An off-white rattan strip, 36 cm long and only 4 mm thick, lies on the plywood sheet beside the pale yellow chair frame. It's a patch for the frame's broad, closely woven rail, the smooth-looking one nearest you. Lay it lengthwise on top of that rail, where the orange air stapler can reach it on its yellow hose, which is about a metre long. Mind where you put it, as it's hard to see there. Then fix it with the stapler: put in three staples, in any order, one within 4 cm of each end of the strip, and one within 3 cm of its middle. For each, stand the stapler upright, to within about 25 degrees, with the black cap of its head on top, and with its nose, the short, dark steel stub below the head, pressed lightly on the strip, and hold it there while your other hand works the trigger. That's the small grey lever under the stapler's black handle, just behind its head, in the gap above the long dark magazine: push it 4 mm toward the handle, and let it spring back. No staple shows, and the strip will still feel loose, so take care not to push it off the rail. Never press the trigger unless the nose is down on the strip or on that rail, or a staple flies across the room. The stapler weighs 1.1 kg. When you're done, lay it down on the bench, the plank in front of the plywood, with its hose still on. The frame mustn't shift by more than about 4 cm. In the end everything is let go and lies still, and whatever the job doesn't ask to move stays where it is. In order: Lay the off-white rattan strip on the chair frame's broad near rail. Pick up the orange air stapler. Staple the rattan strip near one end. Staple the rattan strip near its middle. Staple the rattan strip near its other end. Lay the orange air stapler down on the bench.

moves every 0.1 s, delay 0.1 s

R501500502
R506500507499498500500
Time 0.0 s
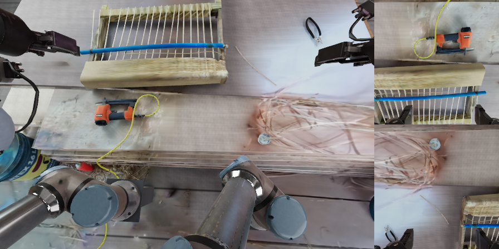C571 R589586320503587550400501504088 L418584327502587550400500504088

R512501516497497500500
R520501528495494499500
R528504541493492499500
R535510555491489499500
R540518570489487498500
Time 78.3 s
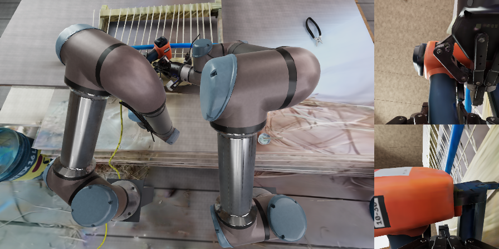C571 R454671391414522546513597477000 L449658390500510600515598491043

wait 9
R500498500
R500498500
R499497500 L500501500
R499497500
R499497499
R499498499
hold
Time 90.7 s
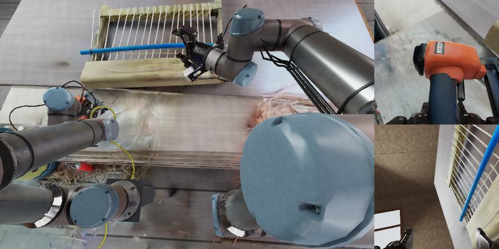C571 R484623375426522563507596475088 L367687326463591520559506580043

L500521499
L500522499
L500523500
L500521500
L500521500
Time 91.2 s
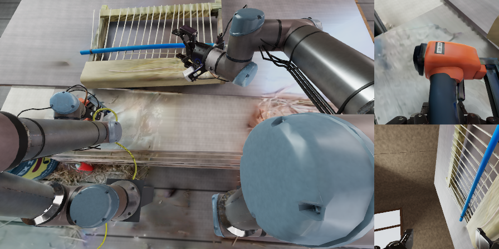C571 R484623375426522563507596475088 L367694326463591520559506580043

L500521499
L500522499
L500521499
L500520499
L500518500
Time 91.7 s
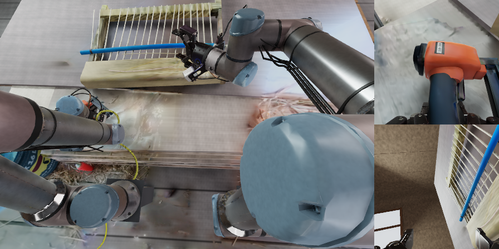C571 R484623375426522563507596475088 L367700325463591520559506580043

L500517500
L500515500
L500514500
L500512500
L500510500
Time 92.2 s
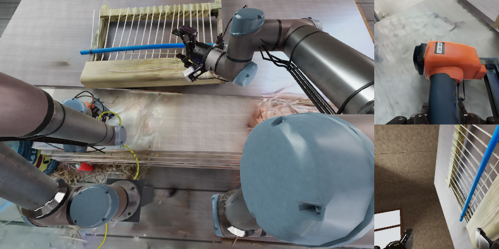C571 R484623375426522563507596475088 L367705325463591520559506580043

L500509500
L500509499
L500509499
L500508499
L500507499
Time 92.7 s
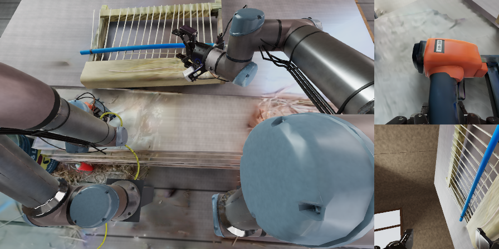C571 R484623375426522563507596475088 L367707326463591520559506580043

L500507499
L500506500
L500506500
L500505500
L500505500
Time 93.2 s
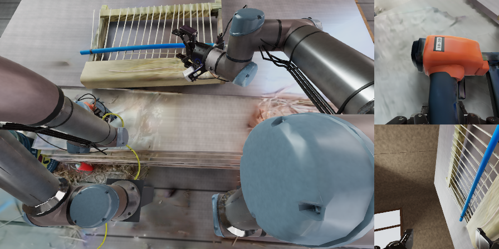C571 R484623375426522563507596475088 L367709326463591520559506580043

L500505499
L500505499
L500505499
L500505499
L500505499
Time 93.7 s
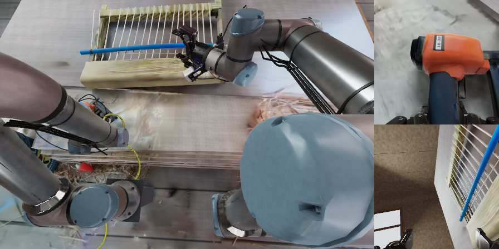C571 R484623375426522563507596475088 L367710326463591520559506580043

L500505500
L500504500
L500503500
L500502500
hold
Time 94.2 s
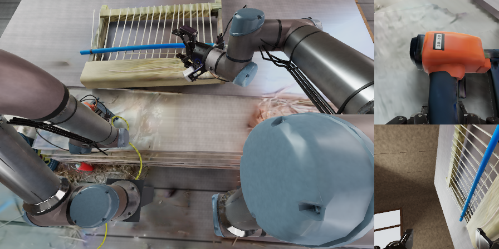C571 R484623375426522563507596475088 L367712326463591520559506580043

hold
hold
hold
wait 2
L500500499500500500520
L500500499500500500520
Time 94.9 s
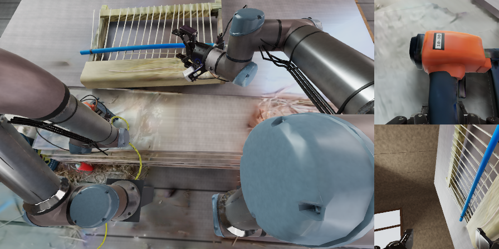C571 R484623375426522563507596475088 L367712326463591520559506580043

L500500500500500500520
L500500500500500500520
L500500500500500500516
hold
hold
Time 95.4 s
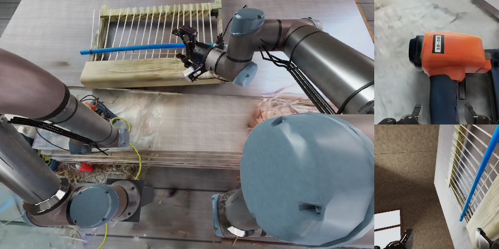C571 R484623375426522563507596475088 L367712325463591520559506580063

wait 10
L502496499
L503492498
L507482496
L511473494
L514462492
L516454491
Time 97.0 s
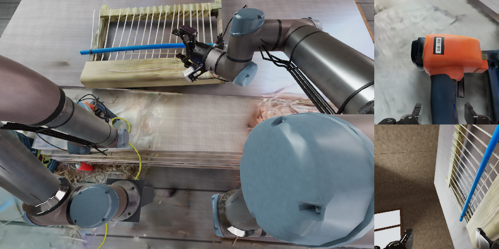C571 R484623375426522563507596475088 L368708325463591520559506581063

L514443492500500500507
L512434494500500500507
L508424495500500500515
L505417497500500500515
L503415498500500500516
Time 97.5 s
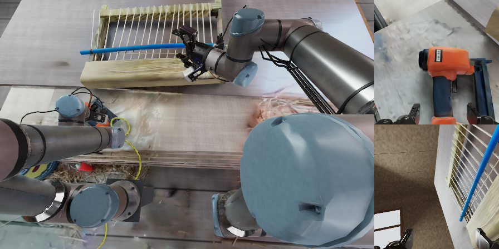C571 R484623375426522563507596475088 L372691323463591520559506581070

L502415498500500500515
L501428498500500500510
L501441499500500500509
L500460499
L500475500
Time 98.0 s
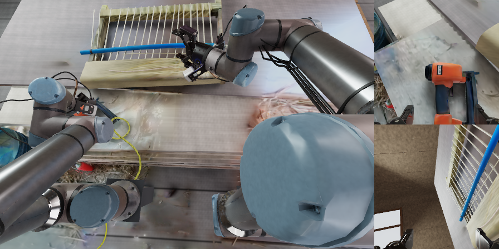C571 R484623375426522563507596475088 L372668322463591520559506581086

L500486500
L501493500
L501497500
hold
hold
